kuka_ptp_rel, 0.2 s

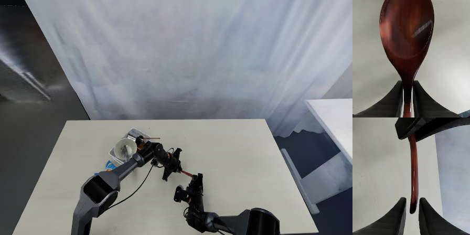R joints 66 87 -24 -91 55 64, 266 -156 127, 88 -9 -47, 45 -21 87, 13. L joints -38 120 -94 -33 55 -82, 319 -83 113, -4 -47 -88, 86 -46 21, 8. Camera -68 -34 955, 66 -4 -75, -3 -100 3

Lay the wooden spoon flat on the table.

R: PTP_REL {A1 0.03, A2 0.03, A3 0.13, A4 -0.30, A5 -0.12, A6 0.44}
R: GRIP(30.3)
L: PTP_REL {A1 -0.46, A2 0.00, A3 0.00, A4 -0.14, A5 -0.05, A6 -0.16}
L: GRIP(0.0)
